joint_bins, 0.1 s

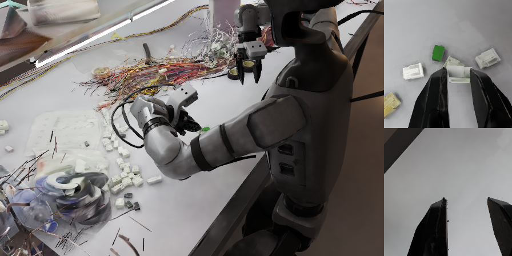R joints -69 -85 70 9 28 -38 89, 203 -212 109, -30 29 -91, 70 71 -1, 36. L joints -60 39 -49 16 -21 9 -77, 253 -9 58, -33 -72 -61, -91 41 1, 19. Camera -156 624 656, 43 -65 -63, -83 -55 0

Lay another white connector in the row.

128 128 128 128 128 128 128 115 113 118 116 134 141 120 116 23
